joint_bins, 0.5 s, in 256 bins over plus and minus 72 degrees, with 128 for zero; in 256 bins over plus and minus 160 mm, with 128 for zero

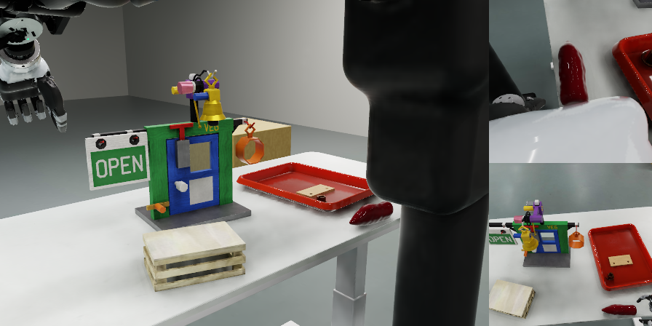R joints 1 -58 10 102 -89 -44 -4, 204 -240 44, 15 75 -64, 98 -18 1, 57, tips -28 95 193, -34 177 214, -42 112 160, -63 117 152, -84 123 145. L joints -47 62 -39 -61 93 -27 -21, 461 410 255, -5 -50 -87, 100 -9 -1, 20, tips 23 122 188, 24 179 198, 32 129 148, 54 134 141, 75 138 136. Camera -334 658 391, 74 -62 -25, -64 -77 0

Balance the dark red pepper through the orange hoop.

122 141 140 122 117 136 121 151 128 128 128 128 128 128 128 128 128 128 128 128 128 128 128 128 128 128 128 128 128 128 71 128 128 128 128 128 128 128 128 128 128 128 128 128 128 128
